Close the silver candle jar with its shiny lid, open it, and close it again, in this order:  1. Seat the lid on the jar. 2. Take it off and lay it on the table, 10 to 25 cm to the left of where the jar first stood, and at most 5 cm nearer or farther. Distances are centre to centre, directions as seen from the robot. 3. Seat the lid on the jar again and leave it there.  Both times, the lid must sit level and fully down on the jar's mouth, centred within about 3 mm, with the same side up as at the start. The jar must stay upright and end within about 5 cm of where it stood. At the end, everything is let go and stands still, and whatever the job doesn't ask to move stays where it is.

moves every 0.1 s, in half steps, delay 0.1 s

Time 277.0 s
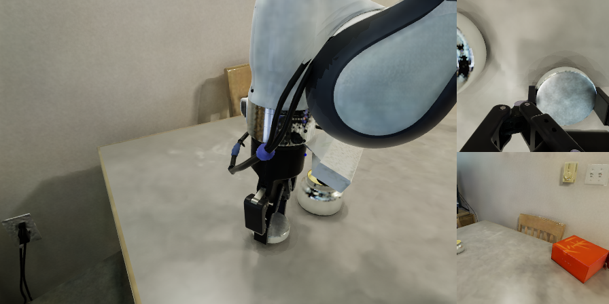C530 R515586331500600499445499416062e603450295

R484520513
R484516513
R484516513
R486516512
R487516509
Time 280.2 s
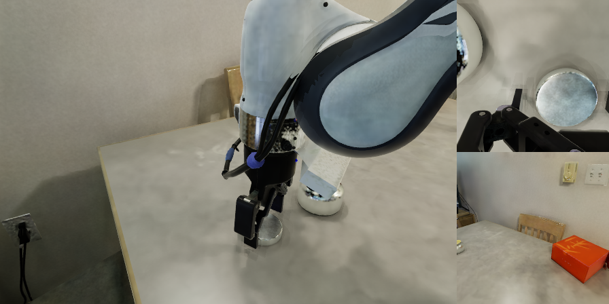C530 R513588332501600500445500417088e602454297

hold
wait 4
R502502499500500500460
R502500499500500500460
R500500500500500500460
R500500500500500500460
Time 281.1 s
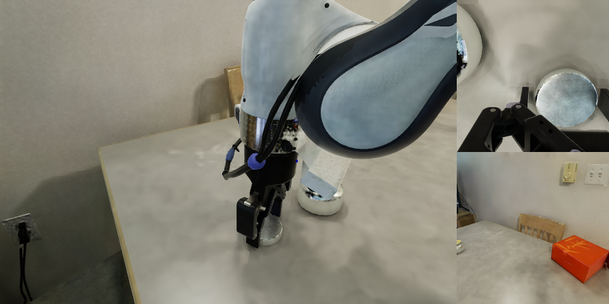C530 R513588332500600500445500417071e602454297

R500498500500500500460
R500500500500500500460
R500500500500500500460
R500500500500500500460
hold
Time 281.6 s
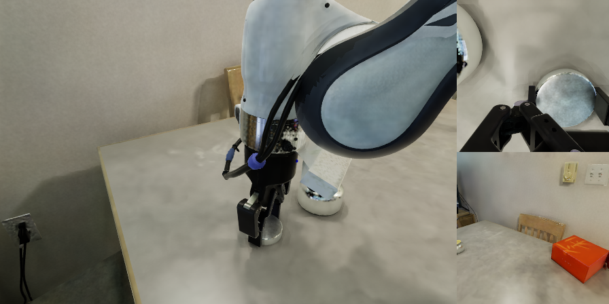C530 R513588332500600500445500417062e602453296

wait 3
R500488500
R500478500
R505448502
R511424504
R530396510502500504490
R548378516504500507490
R576378526508500512490
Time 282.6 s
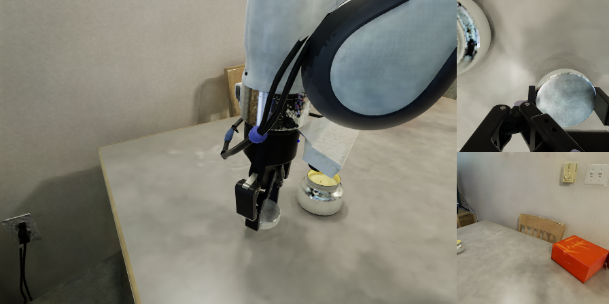C530 R512579334497600502444500417062e606448295

R597386536510500515490
R608414540511498517490
R611440538510496515490
R599462531508496512490
R585478526506496508490
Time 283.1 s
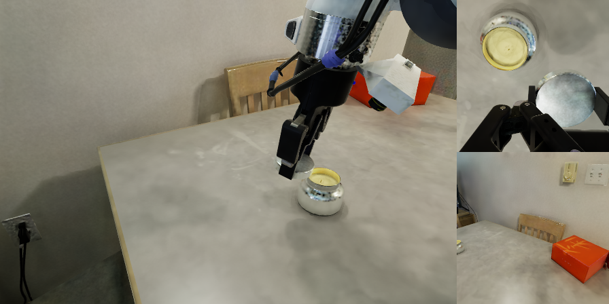C530 R526561342488599508442500418062e620431292

R567486522504494504490
R554490522504494504490
R539490519502494504490
R531492518
R523494515
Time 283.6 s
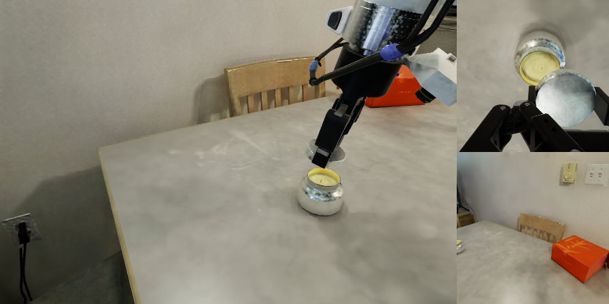C530 R538559346485598511443500418062e627426292

R518494513
R515496512
R513496512
R511496512
R510496511
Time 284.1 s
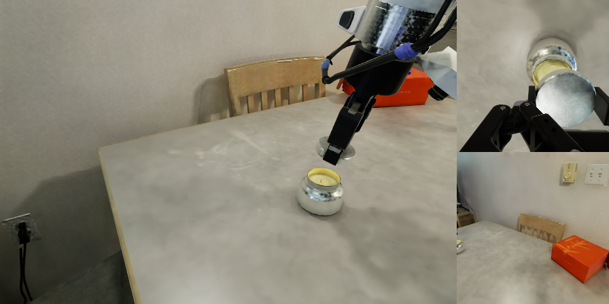C530 R543560348485598511443501418062e630425292

R505496509
R501494506
R496494504
R495494503
R493494504
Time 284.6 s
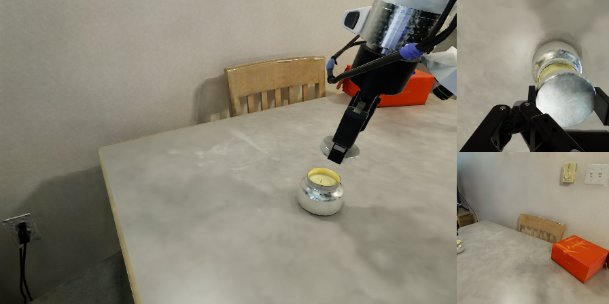C530 R545560349485598511443501418062e630424292

R493494504
R493496504
R495496503
R494498501
R494500501
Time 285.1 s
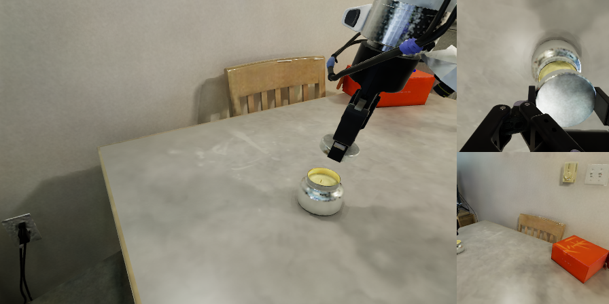C530 R544559349484598511444500417062e631424292

R496500500
R496500502
R497500504
R497500504
R497502504
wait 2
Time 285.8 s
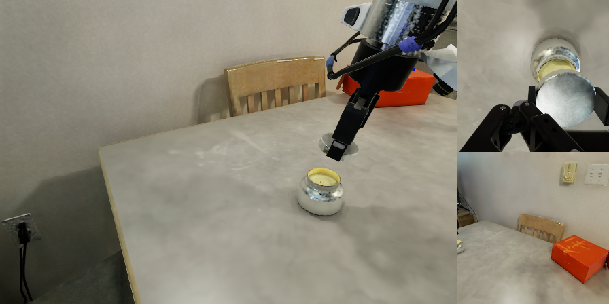C530 R544559349483598511445500417062e631424292

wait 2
R496516500
R493530499
R493546499
R491558500
R492560502
R490558503
R490550503
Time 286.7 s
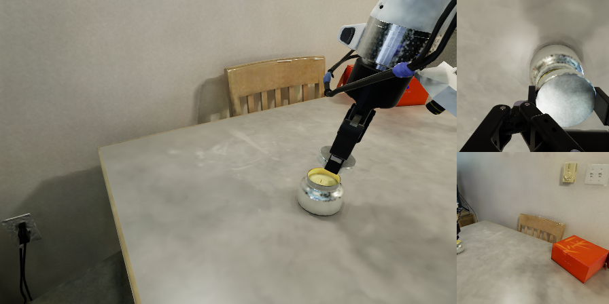C530 R544566349484598510445499417062e627427294

R490542503
R489532505
R489524505
R486516507
R484512508
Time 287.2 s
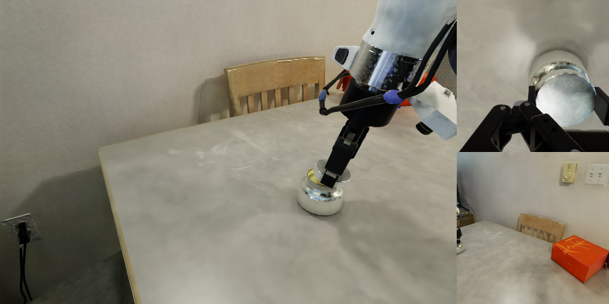C530 R544572349484598510445499417062e624431297

R482510509
R482512509
R482512509
R484514508
R486514507
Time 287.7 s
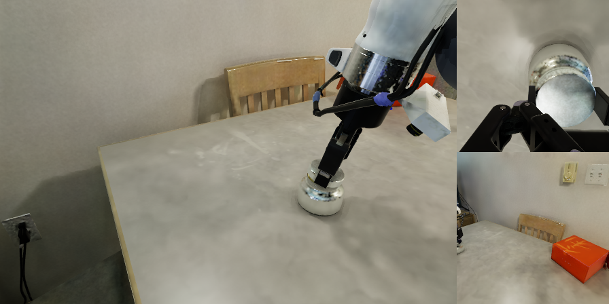C530 R541573351484598510445499417062e622432298

R489516505
R491514505500500496490
R493514504497500495490
R495512503495500491490
R496510500494500488490
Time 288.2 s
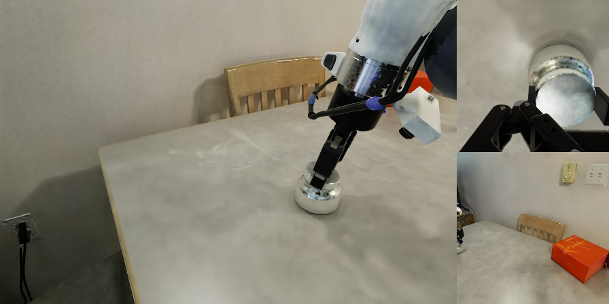C530 R540575351484598510445499417062e621434299

R497508499493500486490
R497508499492500484490
R499506498492500484490
R499506498491500482490
R499506498489500483490
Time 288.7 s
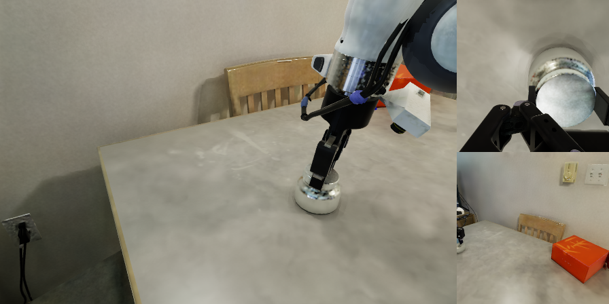C530 R540575352491599505444499417062e620435300

R498504496488500481490
R498506496493500486490
R496506497495500489490
R499506498496500493490
R501506497497500495490
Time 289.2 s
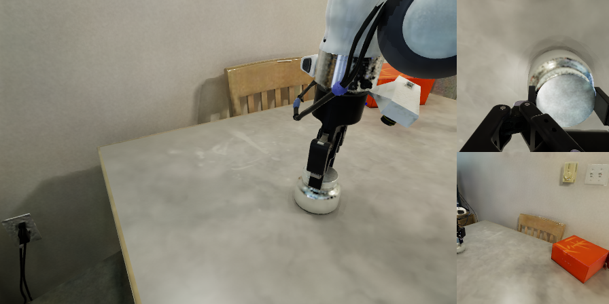C530 R540575352498600501445499417062e618437301

R501504497
R501504497
R501504497
hold
hold
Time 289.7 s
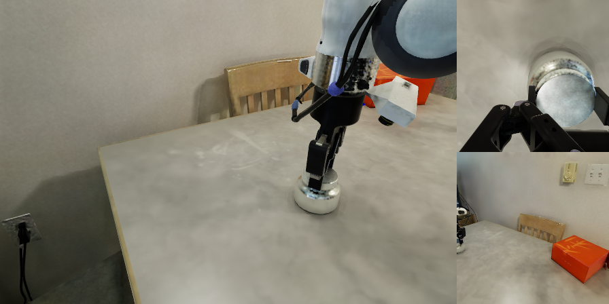C530 R540576351499600499445499417062e618437301

hold
hold
R502498499502502499526
R502498499502502499526
R503498501502502499526
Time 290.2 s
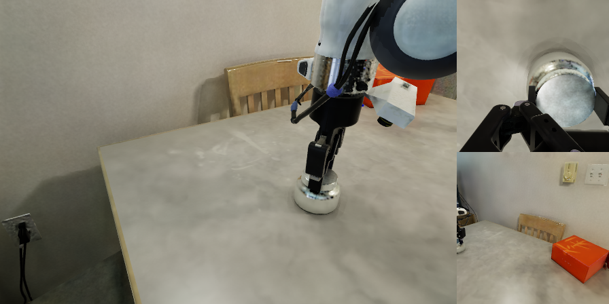C530 R540576351500600499445499417066e617438301

R503498501502502499519
R504498503502502499510
R504498503
hold
hold
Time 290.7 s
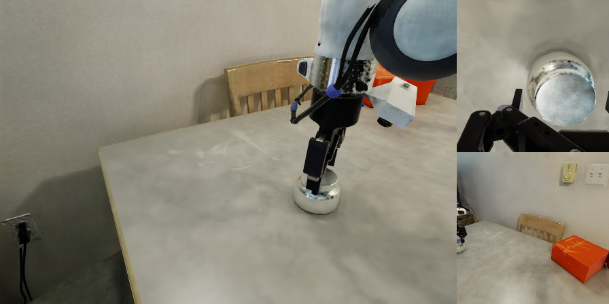C530 R540576351500600500445500417088e617438301

hold
hold
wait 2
R503486501
R503476501
R505444497
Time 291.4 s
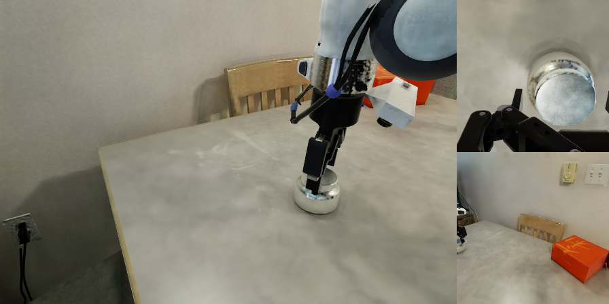C530 R540576351500600500444500417088e618437300

R511414495
R521394487
R529384481
R536404477
R538430474
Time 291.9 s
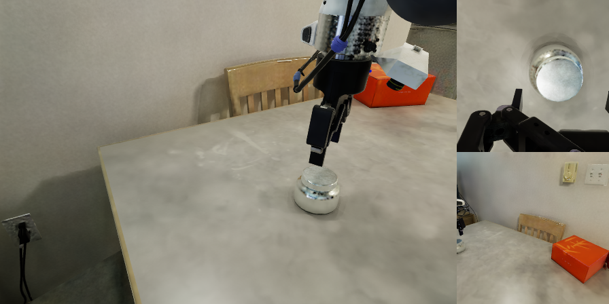C530 R540561351500600500444500417088e623431297

R534464478
R525488483
R518500486
R513504491
R512502492
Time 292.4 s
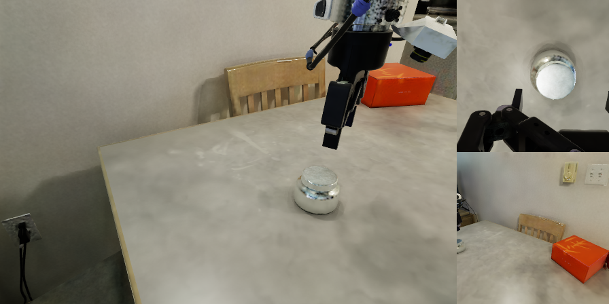C530 R543554349500600500444500417088e628427294

R510500493
R508500494
R504498496
R502496499
hold
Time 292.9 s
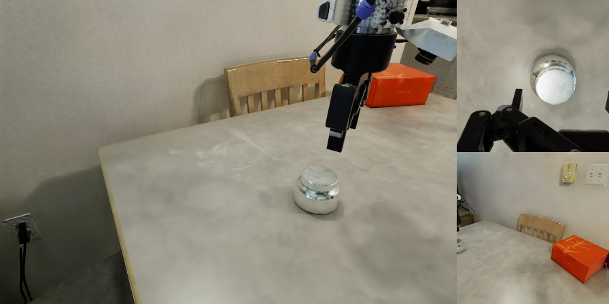C530 R544555348501600500444500417088e628426293

hold
hold
R496504502
R496504502
R496504502
R496502502
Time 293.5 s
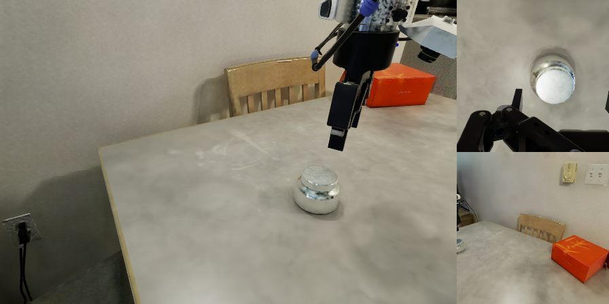C530 R545554348501600500444500417088e629426293

R497502504
hold
hold
hold
hold
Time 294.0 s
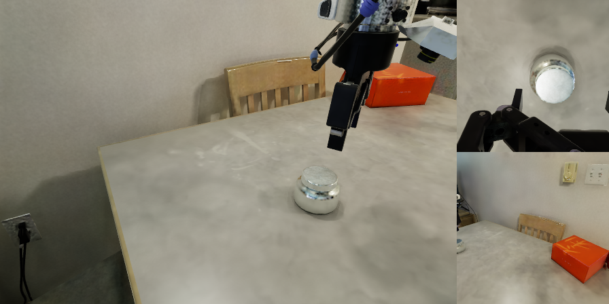C530 R544554348500600500444500417088e629426293

hold
hold
hold
hold
hold
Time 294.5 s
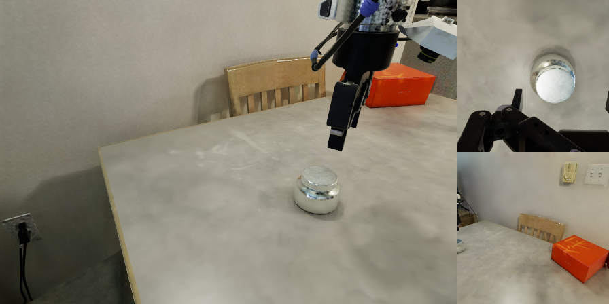C530 R544554348500600500444500417088e629426293

hold
hold
hold
hold
hold
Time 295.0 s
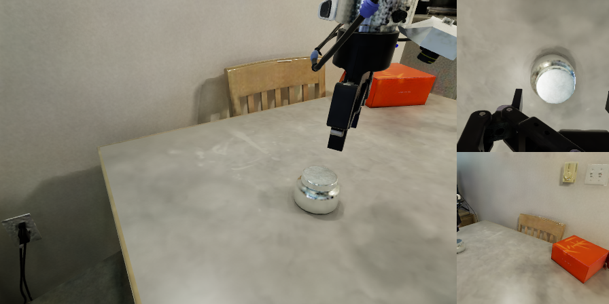C530 R544554348500600500444500417088e629426293

done
